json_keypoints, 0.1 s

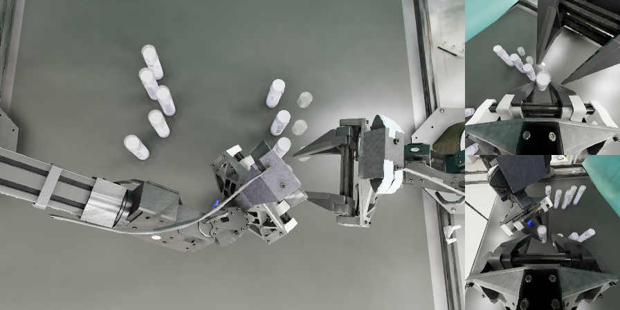R -48 -130 135, 7 85 -52, 100 -9 -1, 49. L -45 -100 81, 46 -60 -65, -80 -60 -1, 22. Camera -137 -3 677, 21 -3 -98, 1 -100 4
{"right": {"points": [-56.3, -232.0, 197.3, -82.1, -127.1, 134.7, -13.3, -133.1, 134.3]}, "left": {"points": [-101.1, -28.1, 159.6, -62.3, -113.0, 81.2, -28.6, -87.5, 81.8]}}

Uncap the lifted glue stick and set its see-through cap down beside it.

{"right": {"points": [-54.8, -215.6, 188.3, -80.1, -110.5, 125.5, -10.4, -116.8, 125.9]}, "left": {"points": [-100.5, -28.2, 160.0, -57.3, -109.9, 81.8, -32.1, -90.8, 82.2]}}
